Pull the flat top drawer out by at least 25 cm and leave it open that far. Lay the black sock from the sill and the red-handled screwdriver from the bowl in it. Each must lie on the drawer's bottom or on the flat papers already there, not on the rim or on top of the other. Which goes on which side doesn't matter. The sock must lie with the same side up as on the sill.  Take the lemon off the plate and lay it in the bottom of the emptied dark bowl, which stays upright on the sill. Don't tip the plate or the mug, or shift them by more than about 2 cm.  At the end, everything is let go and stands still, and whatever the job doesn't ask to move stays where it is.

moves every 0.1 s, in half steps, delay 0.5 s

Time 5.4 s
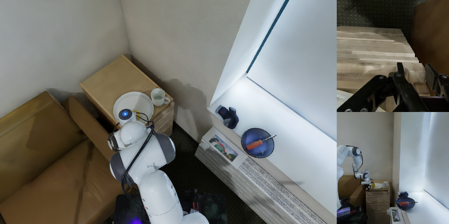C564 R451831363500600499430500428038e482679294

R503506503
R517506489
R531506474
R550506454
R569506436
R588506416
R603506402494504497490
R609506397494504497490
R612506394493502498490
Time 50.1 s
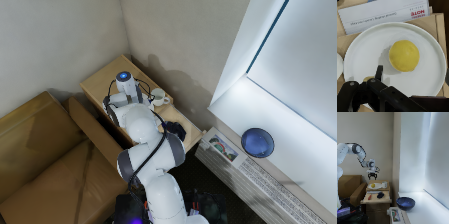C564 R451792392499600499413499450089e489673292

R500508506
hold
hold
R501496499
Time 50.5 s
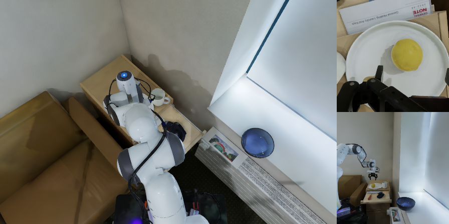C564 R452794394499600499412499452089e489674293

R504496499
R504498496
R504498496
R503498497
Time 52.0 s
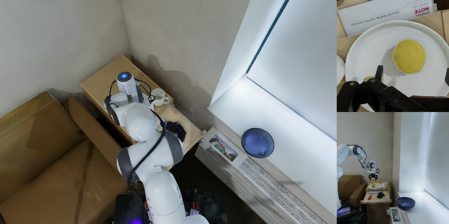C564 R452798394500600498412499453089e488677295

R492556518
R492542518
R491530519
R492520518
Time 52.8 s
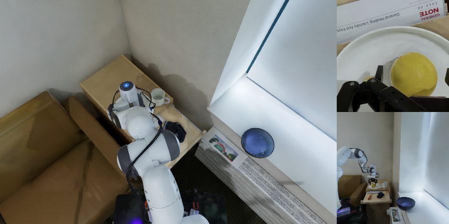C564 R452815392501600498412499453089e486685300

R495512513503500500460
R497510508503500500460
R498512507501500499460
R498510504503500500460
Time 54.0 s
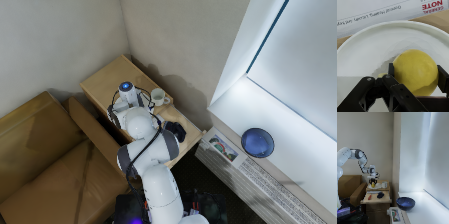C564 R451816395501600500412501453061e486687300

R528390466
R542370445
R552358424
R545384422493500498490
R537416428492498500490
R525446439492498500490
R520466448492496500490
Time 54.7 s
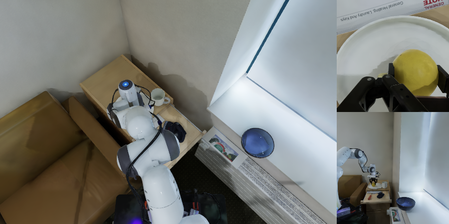C564 R452811397500600503412501453061e486684299

R516472455493496498490
R516470461494496500490
R513466467
R509466475
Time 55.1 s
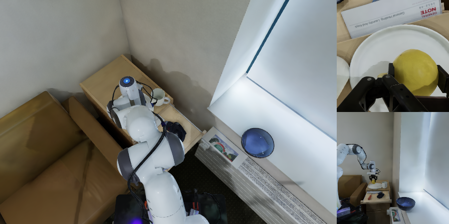C564 R456799393500600503411502454061e489674294

R503472486
R500482494
R496496498
R494504503
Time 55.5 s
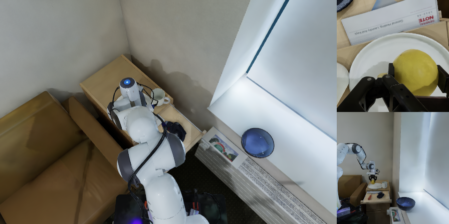C564 R457799389501600501411501454061e490672292

R494508505
R495508507
R495506510
R498506510
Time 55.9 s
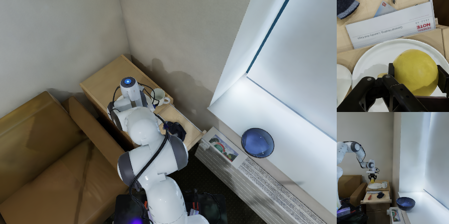C564 R459794387501600500412501453061e491669289

R497506508
R495506510
R495506510
R495504510
R495502510
R497500508
R497500506
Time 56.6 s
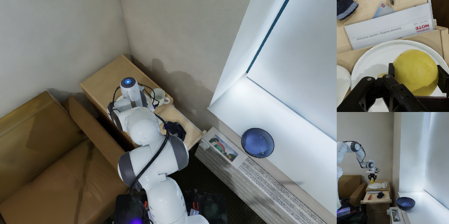C564 R458794386501600500412501453061e491668289

hold
hold
hold
hold
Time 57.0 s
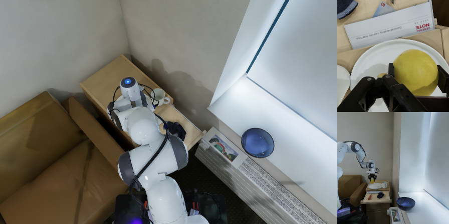C564 R458795387501600500412501452061e491669289

R513498502500504500490e506498500
R548496513500510500490e518496502
R605490528501520501490e541492503
R671484540503532503490e566486504
R738476544506544503490e591480501
R792470532507552505490e609472489
R716472510506538503490e581472482
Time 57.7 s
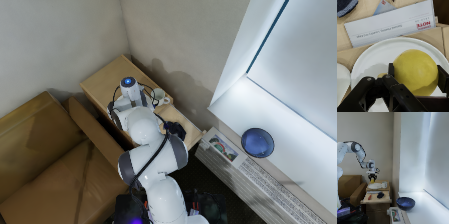C564 R459795388501600500412501453061e492669290

R734466485506542503490e586464469
R759462459507548505490e591460457
R691466456506538503490e567462457
R742462431507546502490e580460445
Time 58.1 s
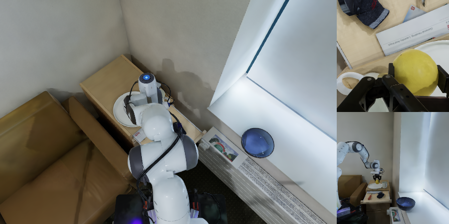C564 R484794395500600502405501468061e501669292

R770460403508552500490e586458434
R700468413507540502490e562462443
R728466384507548502490e568462432
R735464359508552500490e564460422
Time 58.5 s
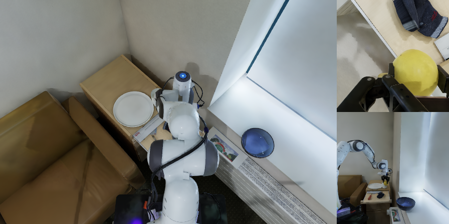C564 R525791398500600506400501491061e516667291

R666470385506538500490e543466435
R678468359506542500490e544464427
R671466347507544499490e537464422
R673466328507546499490e536464418
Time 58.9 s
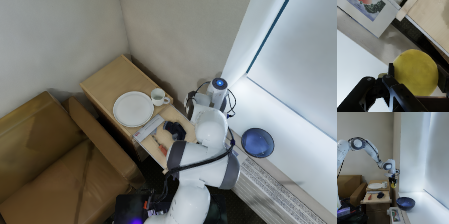C564 R565788389503600509401501515061e529664285

R658468326507544499490e529466419
R615472350507536499490e517468430
R560476398506522500490e502474449
R510482447504512502490e489478467
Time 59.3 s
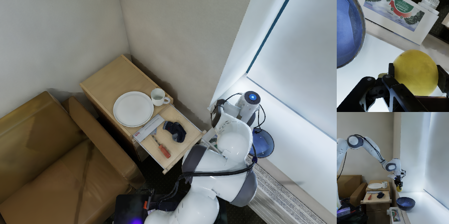C564 R599785371506599511407501538061e540662277

R481486479
R472488493
R473488495
R478488491
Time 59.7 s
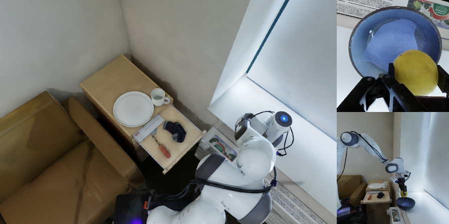C564 R627782347510599512418501558061e547659268

R481488488
R482488489
R486490491
R490494495
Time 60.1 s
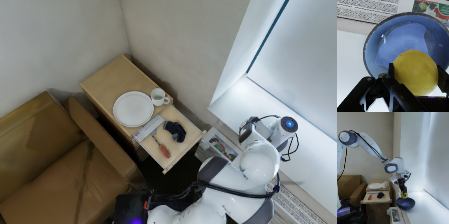C564 R629781344510599513420500560061e547659266

hold
hold
R504504502
R506504503
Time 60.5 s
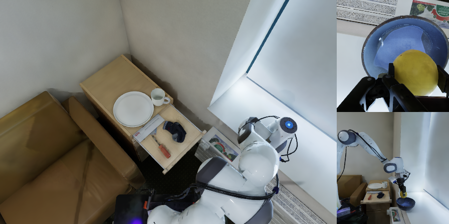C564 R628780343510599514420500561061e546657265

R507504502
R507504502
R507504502
R507504502
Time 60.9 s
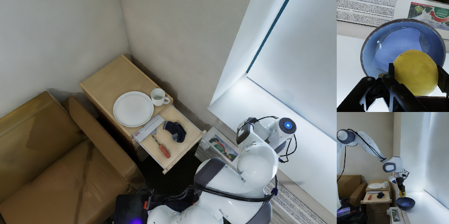C564 R626779342510599514420499560061e545656264

R506504503
R506504503
R504504504
R504502504
R504502504
R504500504
R514526512
R523554516
R522556515
R525568518
R526570519
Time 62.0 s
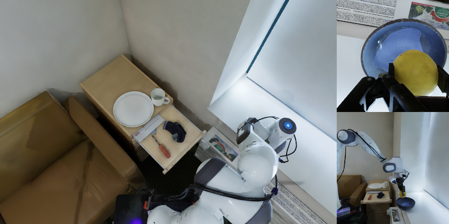C564 R627780342510599514420500561061e545657264

R526570519
R522570518
R516564515
R514556512
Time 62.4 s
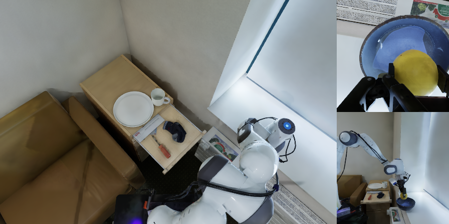C564 R629786343510599514421500561061e548660267

R510544510
R508534509
R507524507
R504516507
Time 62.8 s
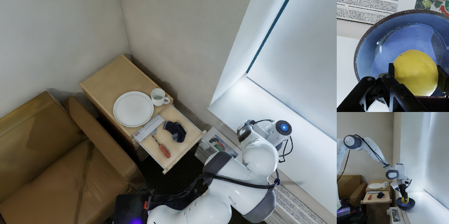C564 R631796346510599513421500561061e553666272

R501508504
hold
R500502503500498500522
R499502501500498500522
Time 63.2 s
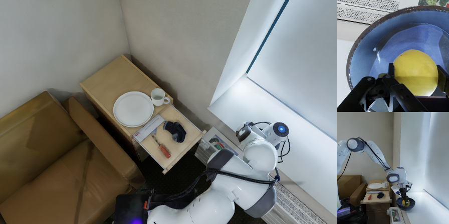C564 R633804347510599513421500561061e556671275

R499502501500498500522
R497502500500498500515
R499504499500498500505
R499504499
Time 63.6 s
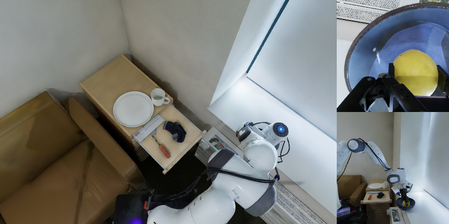C564 R633805347510599513421500561061e557672275

R499502499
hold
hold
hold
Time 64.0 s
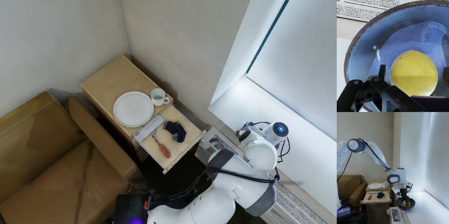C564 R634805348510599513420500560083e557672276

hold
hold
R493458493
R489418488
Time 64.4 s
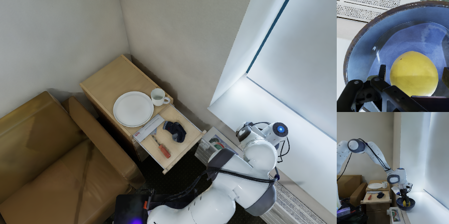C564 R634805348510599513420500560083e557672275

R485378481
R474350469
R465336459497500503507
R459334450496500504507
R462382453496502504505
R468430456496502504500
R474474464496502504500
R480500470494502505500
